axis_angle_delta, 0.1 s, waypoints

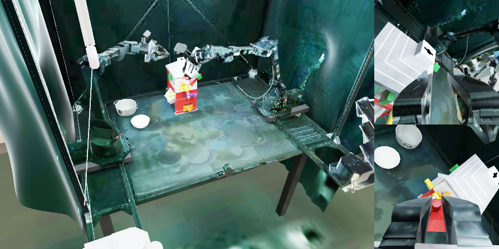R 72 49 335, 70 29 -66, 66 -61 43, 9. L 255 79 339, -15 -95 -27, -61 -13 79, 20. Camera -1021 484 936, 73 -30 -62, -38 -93 0

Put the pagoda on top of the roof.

right position: 6.3 -0.8 2.8; rotation: 0.56 -0.06 -0.83 17.3; gripper: 0.0
left position: 0.2 0.1 -0.5; rotation: -0.35 0.94 -0.03 1.1; gripper: 2.1
